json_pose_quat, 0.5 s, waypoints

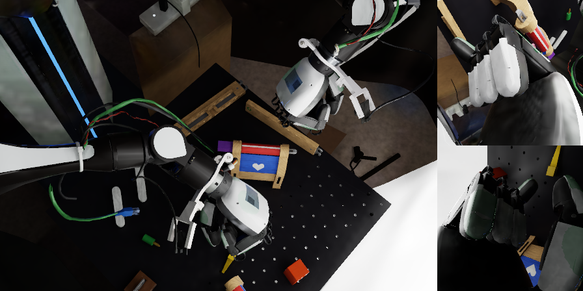R 535 -59 67, 3 -9 -100, -92 -39 1, 20, tips 38 95 69, 39 49 73, 23 75 4, 40 72 -8, 55 70 -19. L 507 243 114, 16 33 -93, -35 -86 -37, 22, tips 18 -96 81, 18 -48 81, 14 -73 18, 31 -73 7, 48 -74 -3. Camera 647 -201 913, -28 30 -91, 73 68 0
{"right": {"position": [0.535, -0.059, 0.067], "rotation": [0.032, 0.832, -0.553, 0.037], "gripper": 0.020, "thumb": [0.038, 0.095, 0.069], "index": [0.039, 0.049, 0.073], "middle": [0.023, 0.075, 0.004], "ring": [0.040, 0.072, -0.008], "little": [0.055, 0.070, -0.019]}, "left": {"position": [0.507, 0.243, 0.114], "rotation": [0.181, -0.964, 0.191, -0.045], "gripper": 0.022, "thumb": [0.018, -0.096, 0.081], "index": [0.018, -0.048, 0.081], "middle": [0.014, -0.073, 0.018], "ring": [0.031, -0.073, 0.007], "little": [0.048, -0.074, -0.003]}}

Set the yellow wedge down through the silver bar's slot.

{"right": {"position": [0.552, -0.058, 0.047], "rotation": [0.043, 0.776, -0.627, 0.052], "gripper": 0.027, "index": [0.039, 0.051, 0.073]}, "left": {"position": [0.506, 0.246, 0.110], "rotation": [0.187, -0.959, 0.206, -0.047], "gripper": 0.027, "thumb": [0.018, -0.096, 0.080]}}
